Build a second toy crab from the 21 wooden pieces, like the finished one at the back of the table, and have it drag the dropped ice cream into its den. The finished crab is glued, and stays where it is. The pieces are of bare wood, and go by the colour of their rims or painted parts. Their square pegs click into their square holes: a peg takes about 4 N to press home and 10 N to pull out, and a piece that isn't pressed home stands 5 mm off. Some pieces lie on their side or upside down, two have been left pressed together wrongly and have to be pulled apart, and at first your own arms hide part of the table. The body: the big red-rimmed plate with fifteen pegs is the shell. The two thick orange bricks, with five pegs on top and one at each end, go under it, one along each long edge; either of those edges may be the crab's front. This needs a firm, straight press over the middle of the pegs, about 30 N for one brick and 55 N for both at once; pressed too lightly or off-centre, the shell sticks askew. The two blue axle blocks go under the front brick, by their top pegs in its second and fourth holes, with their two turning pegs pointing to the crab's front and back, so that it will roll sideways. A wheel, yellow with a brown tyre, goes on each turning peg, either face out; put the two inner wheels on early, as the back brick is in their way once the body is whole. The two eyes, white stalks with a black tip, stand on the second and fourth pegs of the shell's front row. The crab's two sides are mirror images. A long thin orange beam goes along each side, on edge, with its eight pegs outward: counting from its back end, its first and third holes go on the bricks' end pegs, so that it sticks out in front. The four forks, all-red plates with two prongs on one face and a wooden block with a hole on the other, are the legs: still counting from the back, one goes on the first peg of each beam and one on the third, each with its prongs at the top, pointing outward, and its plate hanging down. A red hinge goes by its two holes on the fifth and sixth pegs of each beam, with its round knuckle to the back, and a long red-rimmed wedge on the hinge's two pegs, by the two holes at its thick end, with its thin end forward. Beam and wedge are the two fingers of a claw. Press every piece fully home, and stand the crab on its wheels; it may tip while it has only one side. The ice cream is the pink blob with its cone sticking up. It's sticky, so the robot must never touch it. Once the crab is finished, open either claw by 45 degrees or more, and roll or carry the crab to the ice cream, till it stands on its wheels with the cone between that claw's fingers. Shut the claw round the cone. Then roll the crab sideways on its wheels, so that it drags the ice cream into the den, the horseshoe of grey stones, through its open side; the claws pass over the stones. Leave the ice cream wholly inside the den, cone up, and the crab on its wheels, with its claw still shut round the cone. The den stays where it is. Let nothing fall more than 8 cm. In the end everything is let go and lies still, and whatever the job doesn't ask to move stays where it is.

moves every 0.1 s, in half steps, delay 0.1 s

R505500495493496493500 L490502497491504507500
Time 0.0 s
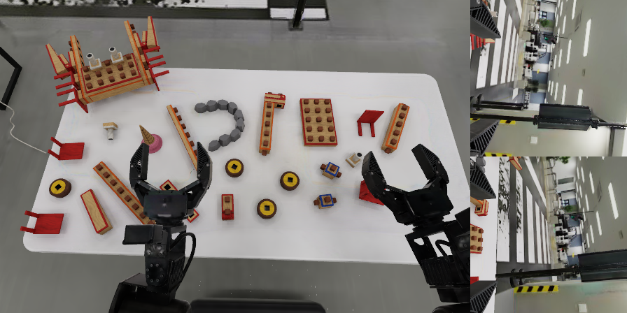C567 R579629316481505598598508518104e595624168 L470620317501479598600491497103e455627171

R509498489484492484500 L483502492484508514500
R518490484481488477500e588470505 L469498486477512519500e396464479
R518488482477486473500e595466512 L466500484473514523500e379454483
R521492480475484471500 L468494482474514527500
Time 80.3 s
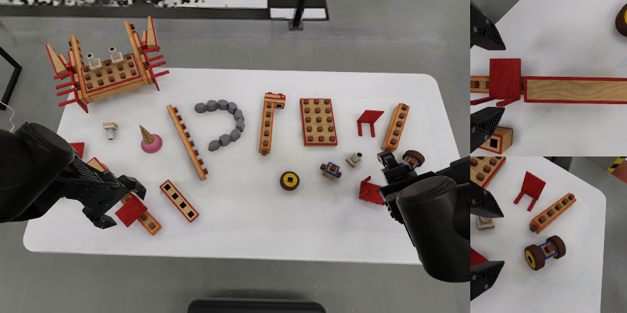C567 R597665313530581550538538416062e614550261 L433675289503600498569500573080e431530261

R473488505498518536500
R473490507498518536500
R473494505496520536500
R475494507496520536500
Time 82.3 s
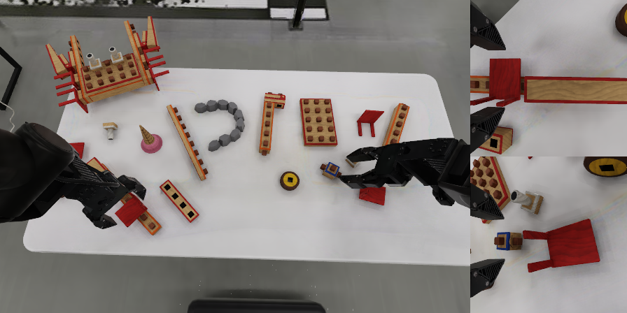C567 R572672316460588526452504412057e634562245 L433675289503600498569500573080e431530261

R492514501495504507500
R498508502498504504500
hold
hold
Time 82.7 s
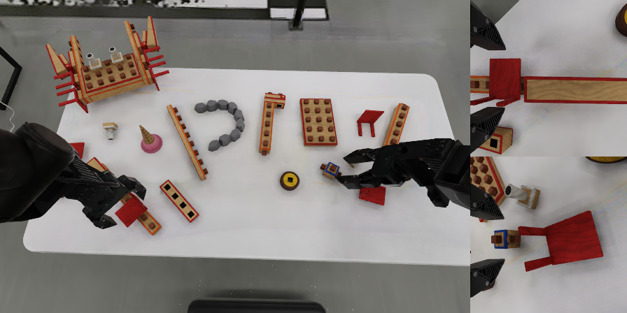C567 R571674316457587525450500413057e633564246 L433675289503600498569500573080e431530261

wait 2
R492516503
R485528508500502502500
R485524504
R492520503
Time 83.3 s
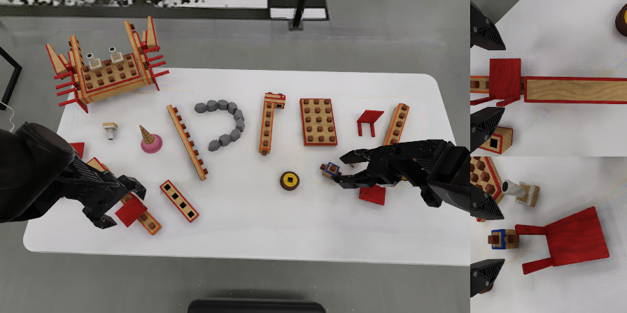C567 R569677317457586525449500414057e631566247 L433675289503600498569500573080e431530261

R491518505
R489518505
R493516505
R494514503
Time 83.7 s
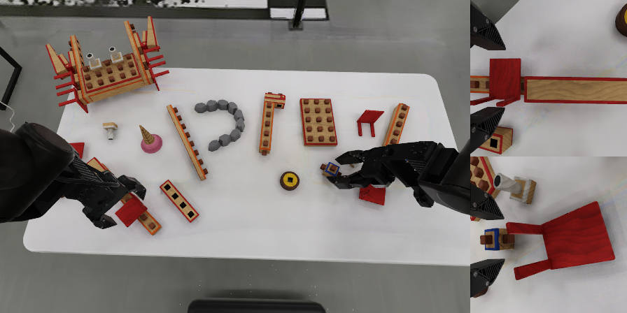C567 R568681318457586525449500414057e629568249 L433675289503600498569500573080e431530261

R494512503
R492510503
R494510503
R496508501500500500460
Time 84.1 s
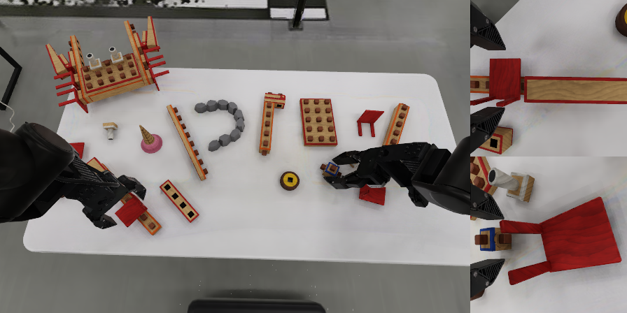C567 R567683318457586525449500414057e628569250 L433675289503600498569500573080e431530261

R498504502500500500460
R498500502500500500460
R500498500500500500470
R500498500500500500470
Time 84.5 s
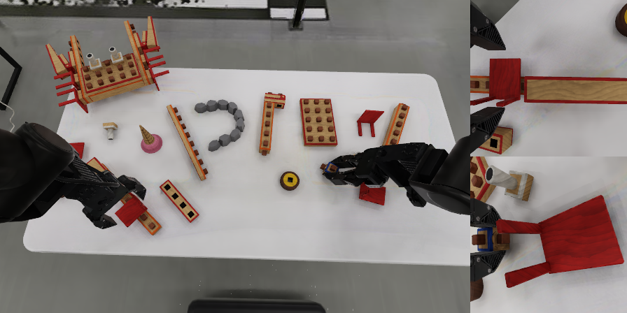C567 R566684319457587525449500414031e627570251 L433675289503600498569500573080e431530261

R500500500502500500470
R500500500
hold
hold
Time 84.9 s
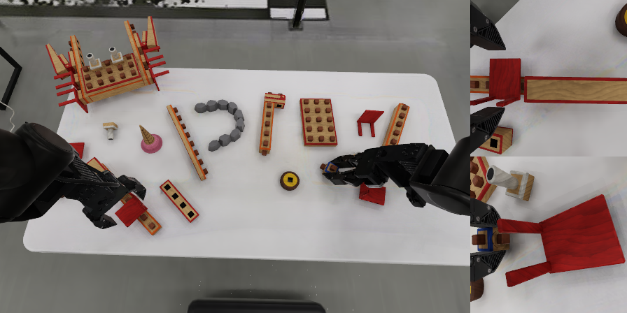C567 R566684319457586526449500414031e627570250 L433675289503600498569500573080e431529261

hold
R500486498498504502490 L502470502
R499470496495506505490 L504440502
R496466501495506505490 L501438506
R496478500493512507490 L522460521502506500494
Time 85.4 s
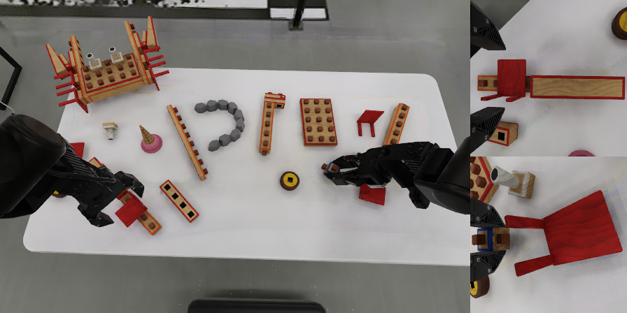C567 R566681318456586525447497415031e629569250 L434668289503600498569500572080e432525259

R495488493489518511490 L542474535502512500494
R497494492487520510490 L559476548502514500495
R499496496493512507490 L536486533502508500500
R496496498493512507490 L536502531502508500491
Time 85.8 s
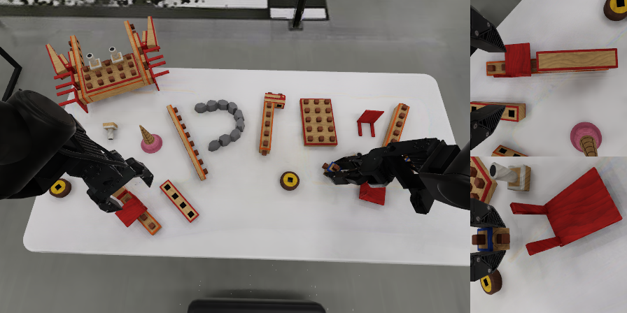C567 R565678316453585524438488422031e630568249 L441662296502600499574500568074e436522260

R497496494489518509490 L546514536500512500491
R495496493489520511490 L561516548500514500493
R499496496493514507490 L540512533500510500500
R499498494491514507490 L540516531500510500492e504528515
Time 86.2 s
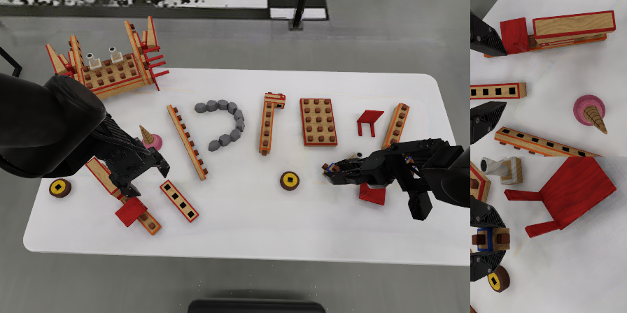C567 R565678315451584523431479431031e631569247 L450663304501600499579500562066e441525264

R497494492489516509490 L546522538500512500492e506536519
R497496492489518511490 L559526546502512498494
R499496496493514507490 L540520531502508500500
R499498496491514507490 L541520529500510500494
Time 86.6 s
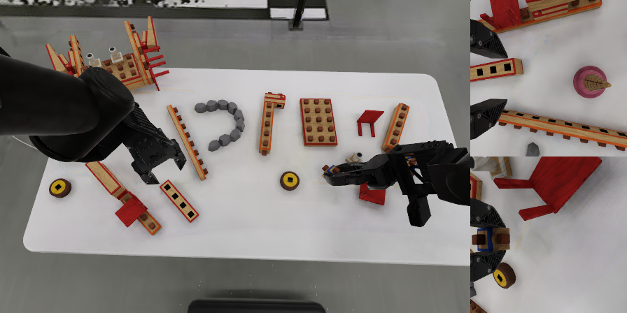C567 R564677313448582523426470441031e632569246 L458667311501600500583499556059e443532267

R495494493489516509490 L546522536500512500494e514544518
R497496492487518508490 L557526545502514500495e516552520
R499498494491514507490 L540520531500508500500
R499496494489518511490 L539526529500508500500
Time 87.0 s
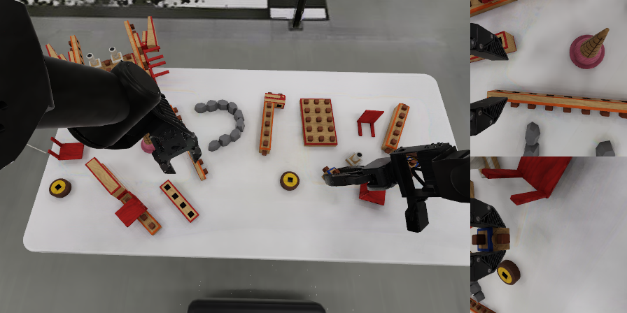C567 R563676311446581522422461452031e633570245 L467671318500600500587500549053e447539271

R495494489482524514490 L544532536500510500500
R499496494487518508490 L535526525500508500500
R497496494487518510490 L515512510e494524503
R496494487480526514490 L500504502e482510498
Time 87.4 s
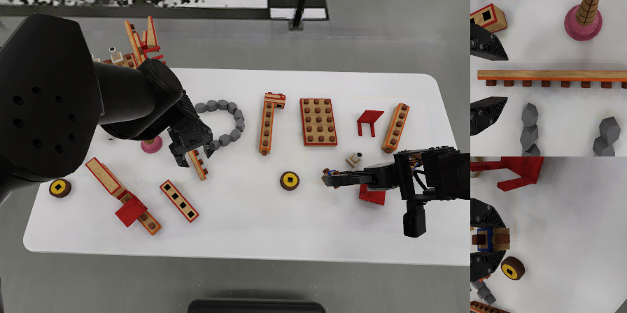C567 R562675310443579522420451467031e634571244 L474675324500600501590500544053e452547274

R498494486476528515490 L502504498
R496492485478528515490 L502502496
R496494487478528515490e510516483
R494494485476528515490
